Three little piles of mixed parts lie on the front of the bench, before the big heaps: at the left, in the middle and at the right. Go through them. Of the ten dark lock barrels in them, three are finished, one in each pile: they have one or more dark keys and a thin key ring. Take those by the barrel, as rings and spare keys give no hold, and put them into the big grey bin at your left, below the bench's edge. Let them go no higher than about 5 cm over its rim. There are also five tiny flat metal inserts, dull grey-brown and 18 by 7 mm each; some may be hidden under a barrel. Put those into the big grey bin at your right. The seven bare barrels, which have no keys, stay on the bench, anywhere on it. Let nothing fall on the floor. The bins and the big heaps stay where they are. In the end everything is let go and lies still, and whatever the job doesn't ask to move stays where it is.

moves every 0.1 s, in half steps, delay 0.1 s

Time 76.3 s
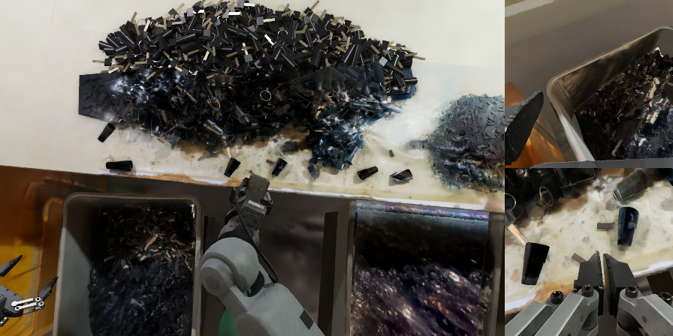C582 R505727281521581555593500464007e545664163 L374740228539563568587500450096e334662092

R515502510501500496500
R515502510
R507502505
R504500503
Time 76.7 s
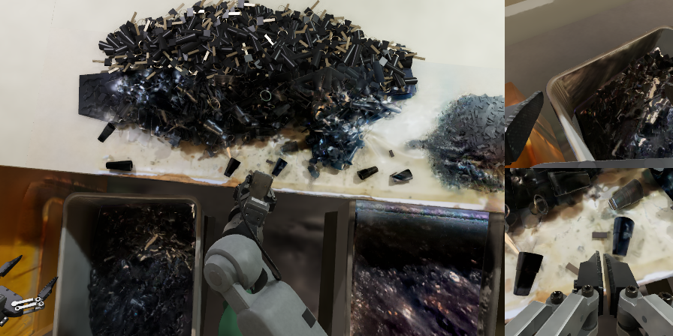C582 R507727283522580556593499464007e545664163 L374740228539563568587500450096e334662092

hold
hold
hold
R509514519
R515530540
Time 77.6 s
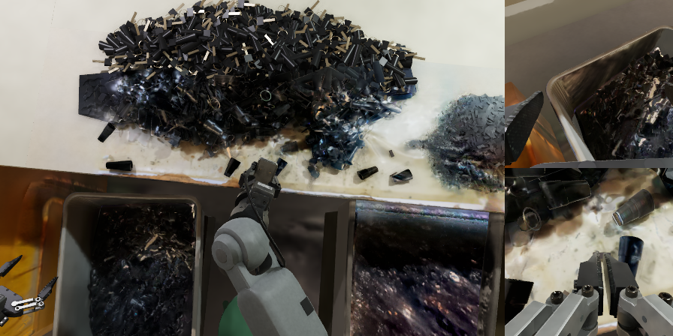C582 R510734291522580556594499465007e538667164 L374740228539563568587500450096e334662092

R506520503
R502518504
R502512502
R502506500
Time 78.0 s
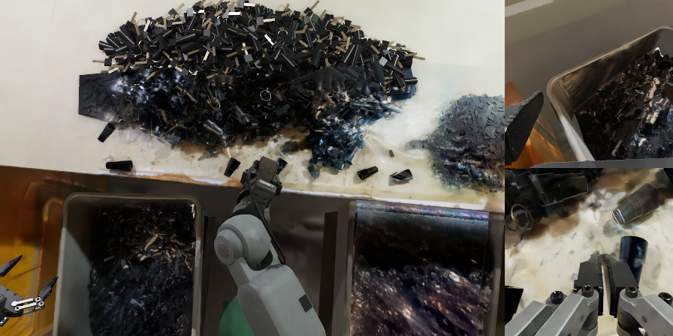C582 R511737292522580556593499465007e536669164 L374740228539563568587500450096e334662092

hold
hold
hold
R500502498500500500528
R500502498500500500528
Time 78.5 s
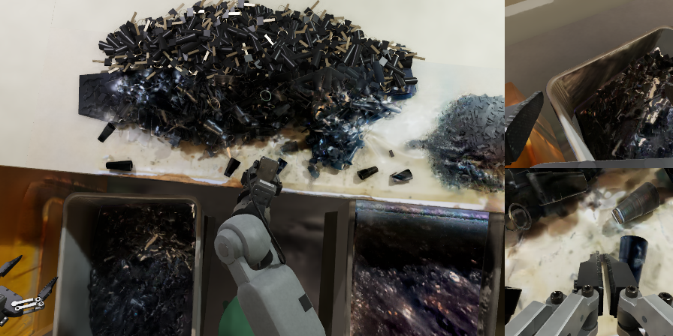C582 R511737292522580556593499464011e536669164 L374740228539563568587500450096e334662092

R500502500500500500520
R504500499500500500506
hold
hold
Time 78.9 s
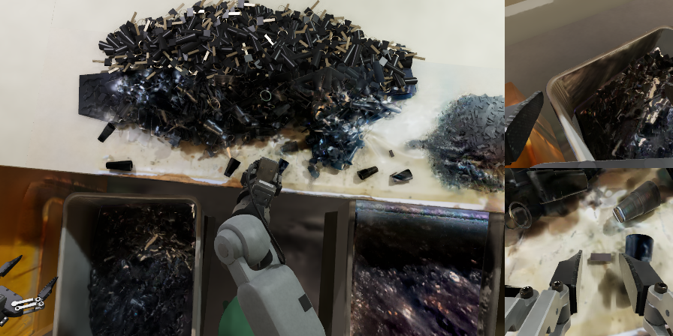C582 R511738292522580556594499465035e536669164 L374740228539563568587500450096e334662092

hold
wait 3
R500508502500500500493
R500516502500500500493
R500514500500500498495
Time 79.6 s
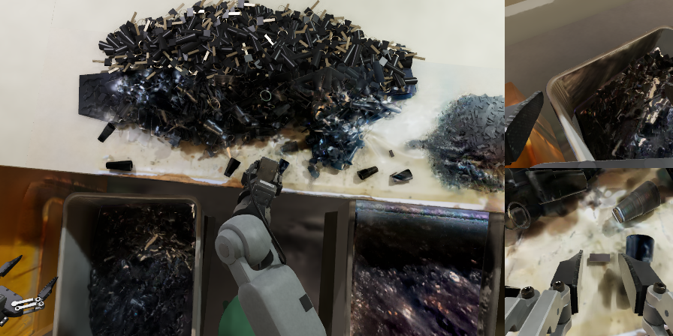C582 R511738292522580556594499465032e537670164 L374740228539563568587500450096e334662092

R496508499
R496506499500500500472
R498506498500500500472
R498504498500500500482
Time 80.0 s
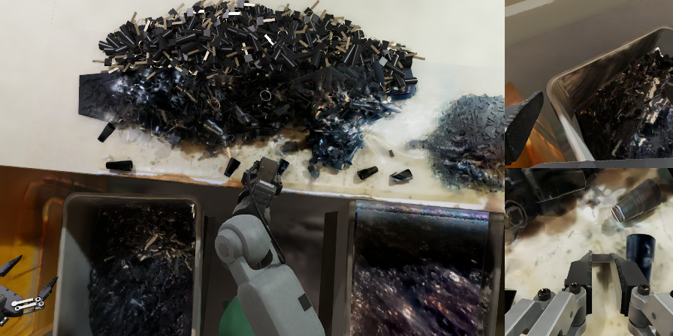C582 R511739292523580556593499464018e536670164 L374740228539563568587500450096e334662092

R498504498498500500484
R498504498498500500484
R498504498500500500484
R498504498
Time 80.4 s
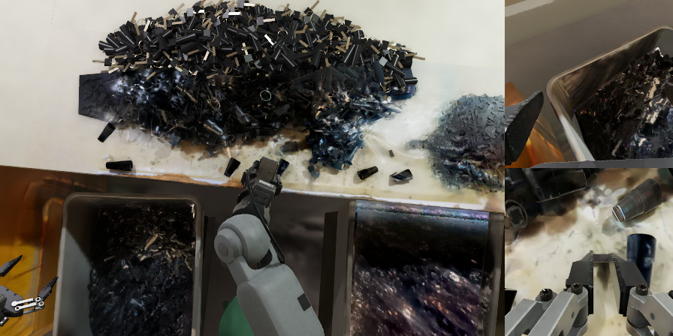C582 R511739292523580556593498464017e536670165 L374740228539563568587500450096e334662092

R498504498
R499490496
R499476496
R498458496
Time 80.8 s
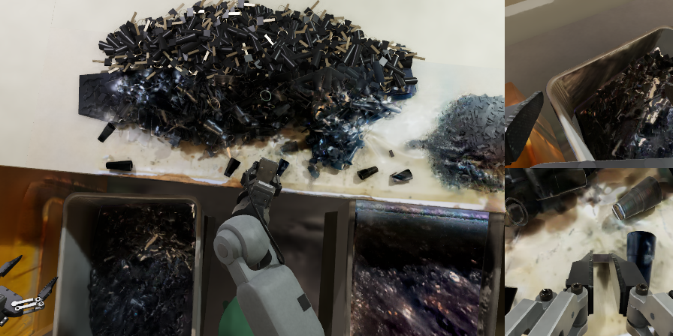C582 R511739291523580555593498465017e537670164 L374740228539563568587500450096e334662092

R498442498
R495434493
R492432485
R493452493
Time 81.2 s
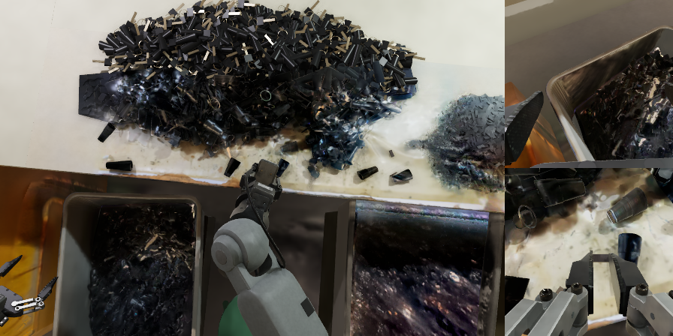C582 R510731288523580555593498464017e539666164 L374740228539563568587500450096e334662092

R494472503
R501488504
R502488504
R502488504
R502488504
R502490504
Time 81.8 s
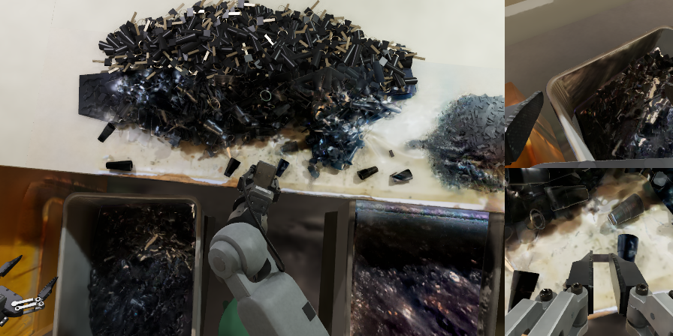C582 R509727288522580555594498465017e541664164 L374740228539563568587500450096e334662092

R502494504
R502496502
hold
hold
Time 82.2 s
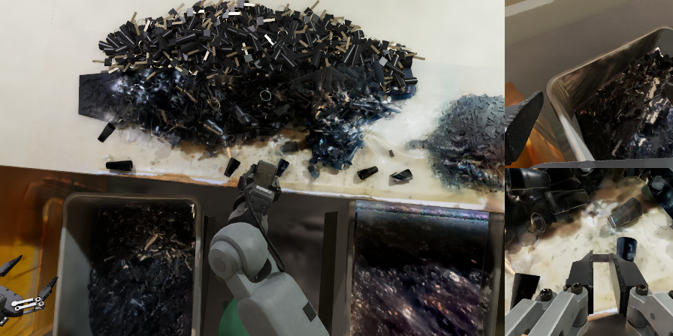C582 R510726288523580556593498465017e542664164 L374740228539563568587500450096e334662091

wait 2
R520498479 L499480494
R541498458500496500490 L498460488
R548498453 L496448486
R538498451502494500490 L527466505500504502500
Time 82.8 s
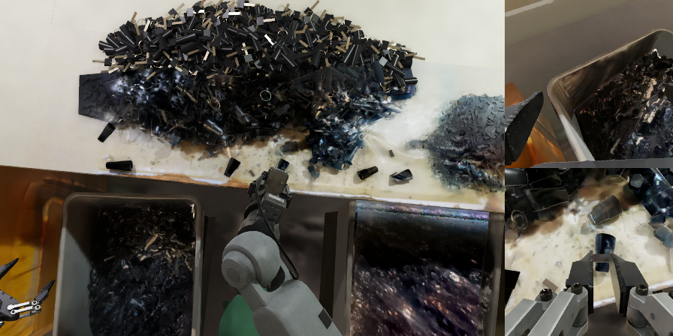C582 R517726283523580556594498465017e551663161 L374736227539563567587500450096e334661090

R534498447502494500490 L557482521498506502500
R540500448502494500490 L574486527498508502500
R540500450502494500490 L570486527498508502492
R542500448 L569488531498506502492
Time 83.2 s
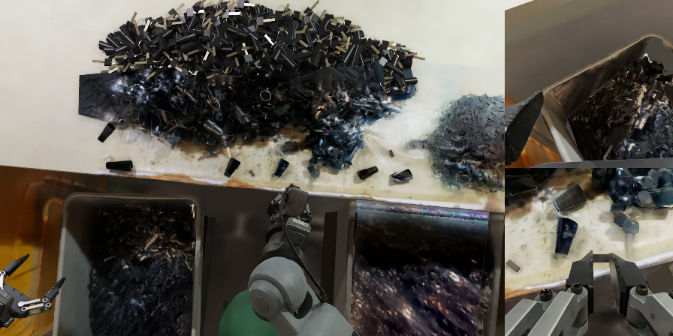C582 R526725274521579558594499467017e567663154 L384733230540565565585501447096e334664093

R542500450500494500490 L569492531498506502494
R542504452502494500490 L568492530498508502493
R546512452 L566492530498508500494
R542516450500494498490 L563490532500506500500
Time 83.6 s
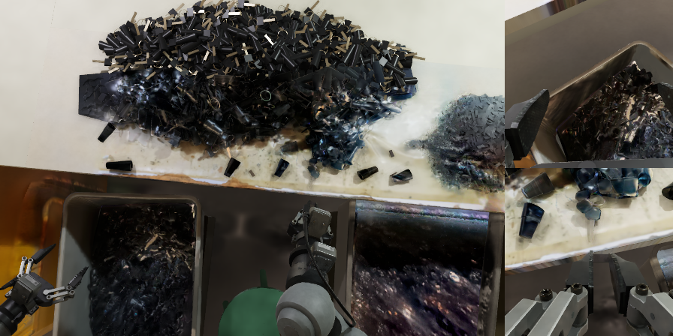C582 R536725264520578560595499470017e581663145 L398732235542567561582501443087e335671103

R542522452500494498490e552520451 L561492533498504502493
R546528454500494500490e550524449 L565494532498506502494
R543532456 L565490532498506502495
R545536458500496500490 L561492533498504502493
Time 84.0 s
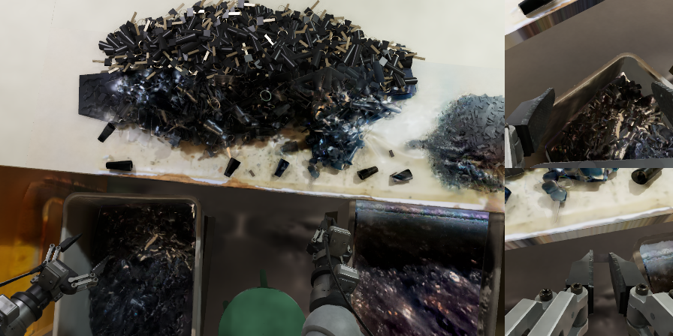C582 R546728256518577561596499473017e591666135 L412731241544569558579501439079e339677113

R541542460502494498490 L563490534498506502494
R545546460 L562494530498506502500
R542548464498496500490 L560496531498506502493e526484559
R542550468500494500490 L560498531496506502494
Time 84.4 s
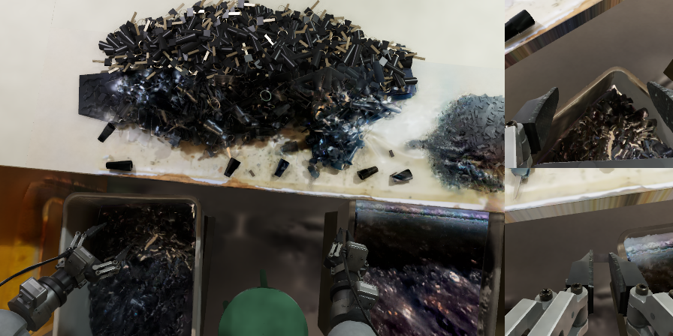C582 R555734249517576563597499475017e598668125 L425730247545570555577501436073e344680125

R544554466 L559496533499504504495
R542560468498498500490 L560498531499504504493
R539560473500496500490 L562500528496506502494
R541560473 L558498531496506502495
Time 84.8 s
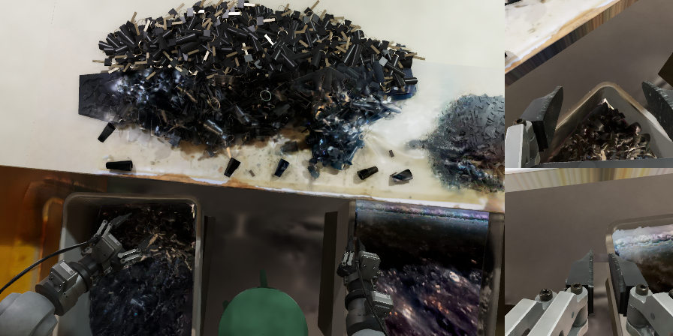C582 R565745244515575565598499479017e603671116 L441730253546572551573501432064e351675138

R541562473498496498490e514524466 L557498533497506504493
R541560475e512524466 L558498531497506504494
R545562474500498500490 L558496531499504504500
R543558476 L556498531498504502493
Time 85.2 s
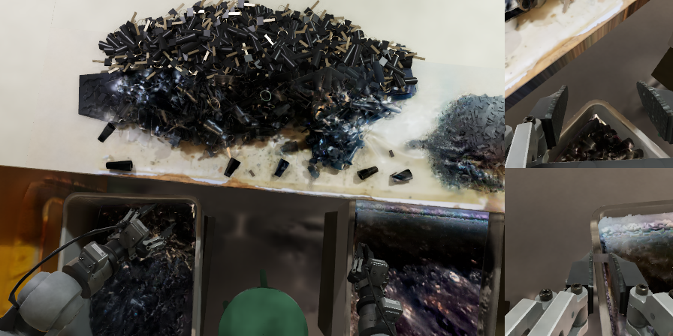C582 R572754240514574566598499481017e606674110 L452729258547574548570501429058e359671148

R545564474498498500490 L561500533496506502493
R545562474498498500490 L559500533497504504495e559464549
R545560474500498498490 L557496533497504504493e560462547
R543560474 L555496535499506504494
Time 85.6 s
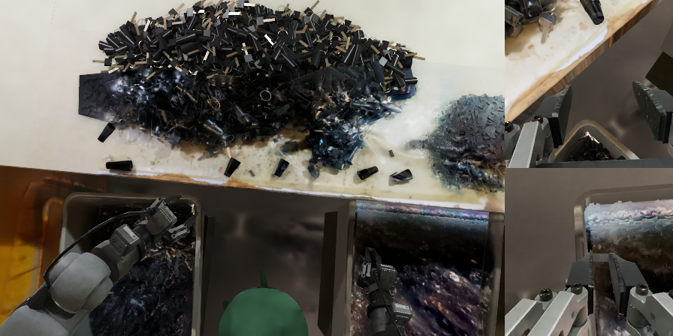C582 R580764236512573567599499484017e607675106 L466729264548576544567500426051e370666158

R541562475 L555496535498504502500
R540558479498500500490 L557498533498504502493
R538556479 L559498533497504504494e577464536
R536554479500500498490e501520490 L557498533497504504495e581458534
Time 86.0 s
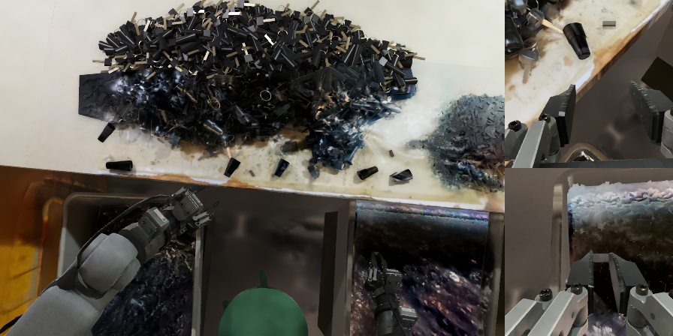C582 R586775233511573568599499485017e608677104 L479729269549578540564500423044e384663166

R532552482e499522492 L553494539501504506493
R528552482 L552496540499504504494
R525544487 L551496534
R511528491498500500514 L521498523e550484510
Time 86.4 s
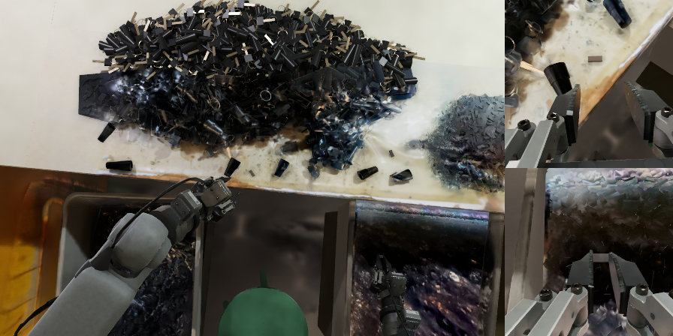C582 R593784230512572568599499485017e608680102 L493728275549579536560500420036e400658172

R503514494498500500513 L498502512e516484502
R498506498498500500511 L487502508
R498506498 L497498504
R498506498
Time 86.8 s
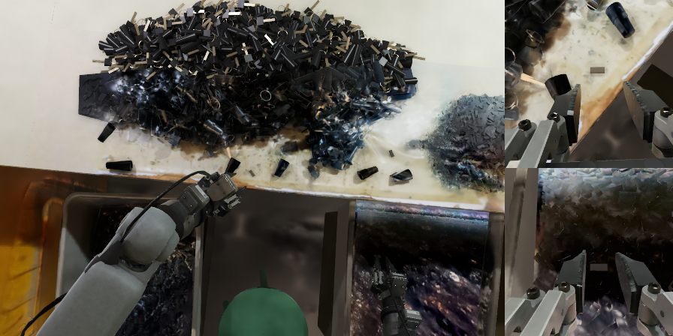C582 R594786229512573567599499485029e607681103 L494728276548580537561500421036e405656173

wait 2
R498476512500496500500
R498450529502494500500
R499428542506494499500
R499426536506494501500 Le508480499
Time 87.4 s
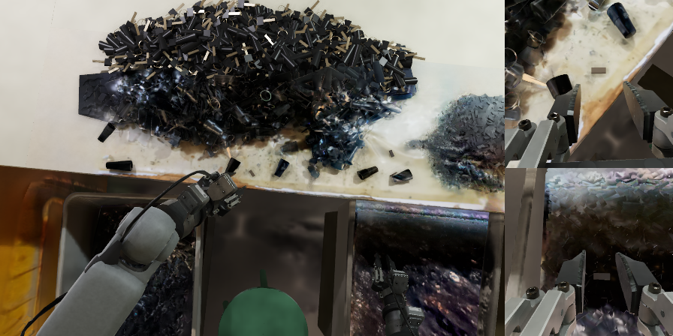C582 R593781232510573567599498487029e608679103 L494728277548580537561500421036e405656173

R498424529506494501500 Le510474499
R501422526506496499500 L494502501
R497422525504494499500 L498500500
R497420523504494499500e506494481
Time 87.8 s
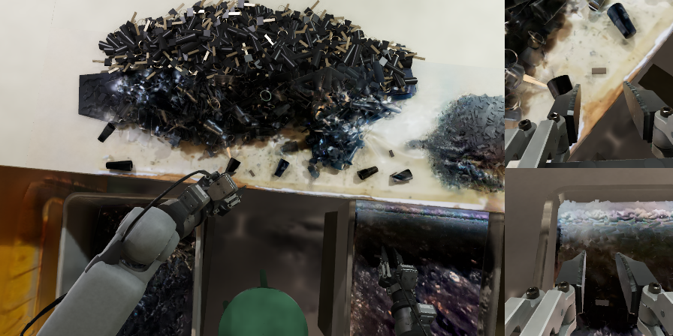C582 R592767237507572570600499491029e609676101 L494728277548580537561501420036e406653173

R503418520506494499500e505496479
R498422518506494501500 Le512476498
R500424516504494501500 Le514474498
R499420520506494501500 L496500501
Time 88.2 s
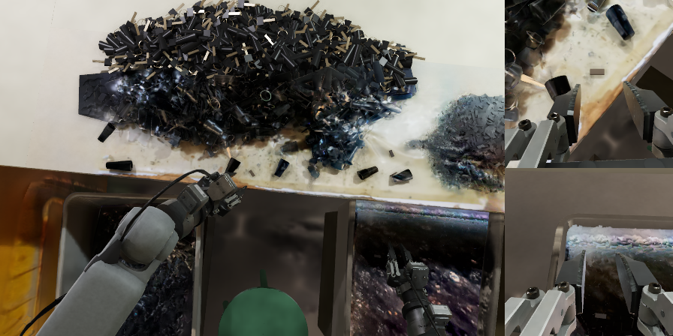C582 R592751241503570571600499497029e610674098 L494728277548580537561500421036e407652172

R501422524506494499500
R500424528504494499500
R500424534506494499500
R500432546508492499500 Le514480498
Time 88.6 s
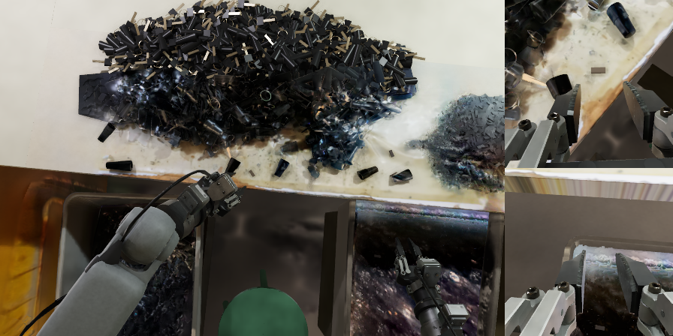C582 R591739245500568573600499501029e610672099 L494728277548580537561500421036e408650172

R499442555506492501500 Le516478498
R501448556504494501500
R502464564506494499496
R503480572506494499500
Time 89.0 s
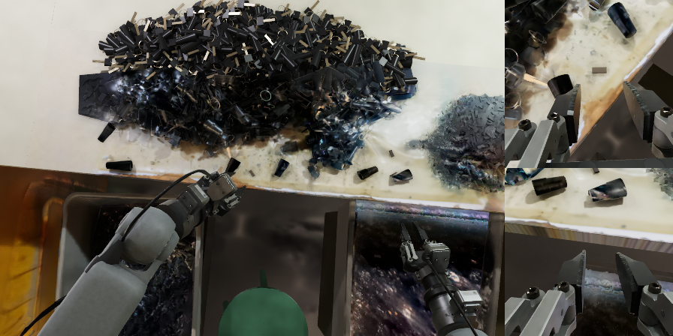C582 R590729255495566575600499507029e608671105 L494728277548580537561501421036e409648172

R504492566504496499500
R508498565504496499500
R506504566 Le512486498
R506508562502498500500 Le514486498
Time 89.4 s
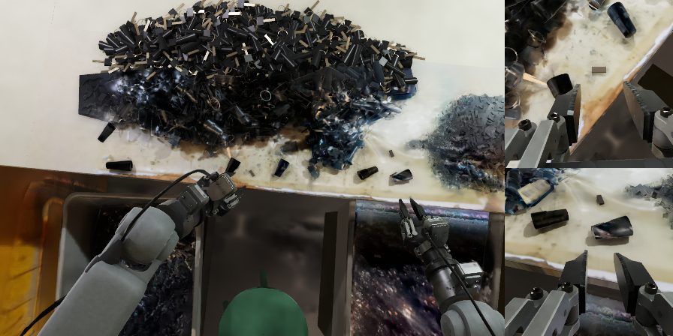C582 R589728269492564577599499512026e603672117 L494728277548580537561500421036e409648172

R507502539 L496502502
R512502529502500500500
R508500531504498499500e482490531
R502502532e480488531
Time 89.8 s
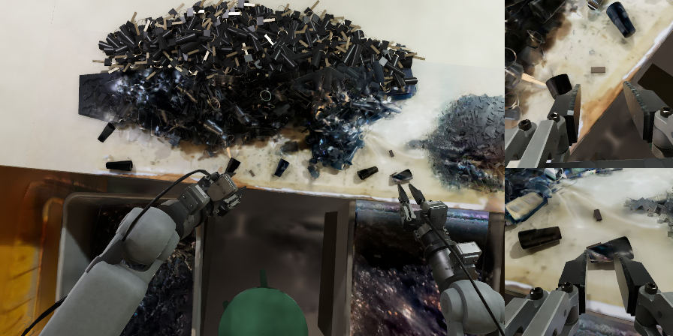C582 R589729277490563577599499513026e598673125 L494728277548580537561500420036e410646172

R507502523
R505500520500498498500
R502498518
R504496518 Le510490499
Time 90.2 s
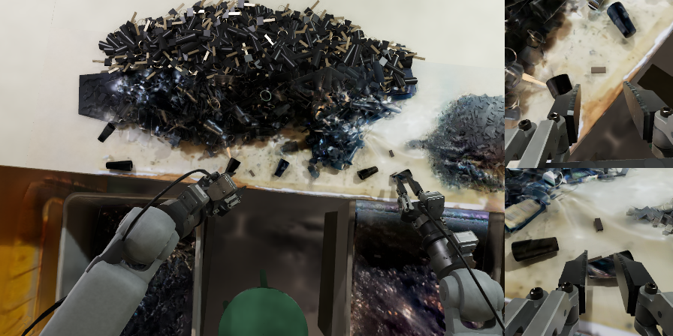C582 R589730281489563577599499515026e595672130 L494728277548580537561500421036e411646172

R504498516502500500500 Le510488499
R502498516
R502500512
R501502506
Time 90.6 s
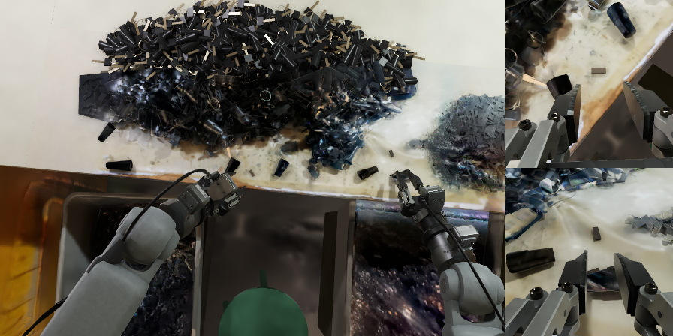C582 R589730285489562578599499515026e592672133 L494728277548580537561500420036e412645172

hold
hold
hold
hold
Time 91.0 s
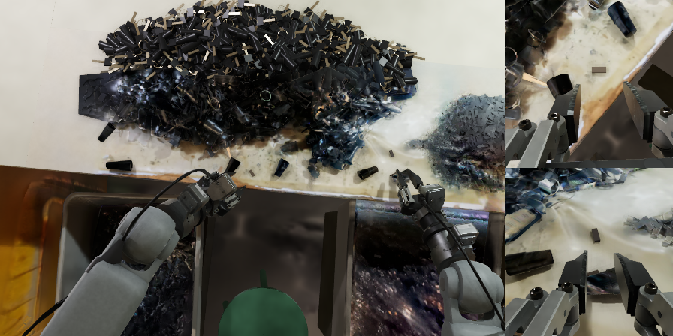C582 R589730285489562578599498515026e591672135 L494728277548580537561500421036e412645172

hold
R495512525 L520520512
R489526552 L535540524
R490534550 L533552522
R507534535500502500500 L517546520
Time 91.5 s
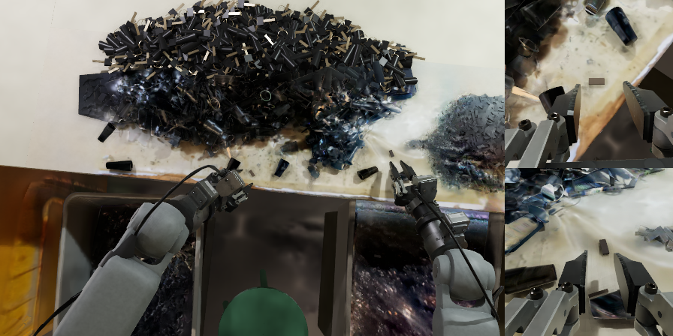C582 R585733291488562578599499517026e585674141 L499732279548580536560500420036e417649173

R519524520 L506530515
R514518512 L503522508
R509512509 L503518506
R505514507 L503518506
